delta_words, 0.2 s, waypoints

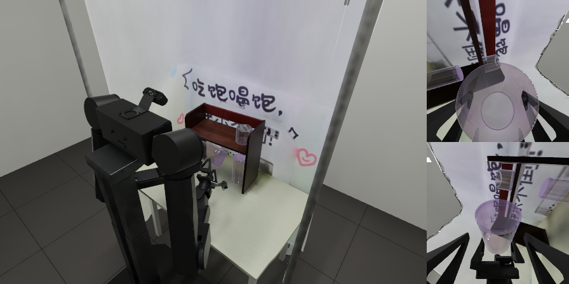R -10 786 944, 28 -35 90, 24 93 29, 96. L -57 770 1042, 84 -34 42, -23 -93 -29, 87. Camera 1050, 0 56 83, 100 0 0

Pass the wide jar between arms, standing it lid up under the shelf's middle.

R left 1 up 1 away 6 tipaway 0 open 1 L close 41
